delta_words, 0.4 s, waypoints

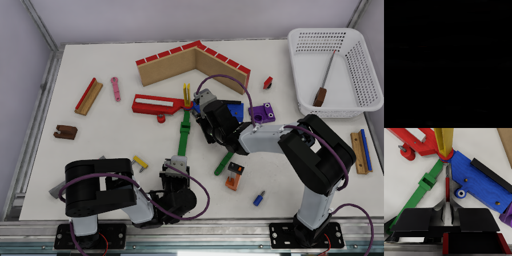R 18 910 513, -39 65 65, 86 -1 52, 10. L -67 910 387, 11 18 98, -99 -2 11, 24. Camera 929, -3 87 50, 100 3 0

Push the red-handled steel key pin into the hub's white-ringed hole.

R left 5 down 2 away 3 tipaway 0 close 10 L right 0 tipaway 0 close 24
